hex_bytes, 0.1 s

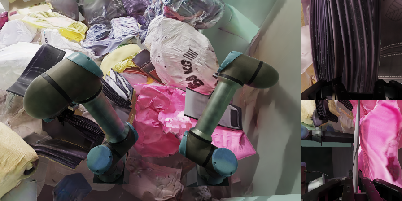R 406 1054 630, -61 40 -68, 25 92 31, 13. L -547 1010 440, -21 88 -42, -40 -47 -78, 56. Camera 1140, -1 87 50, 100 1 0

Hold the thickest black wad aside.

8057F47FA8057FE80BFFF8008008007F87FC80BD17
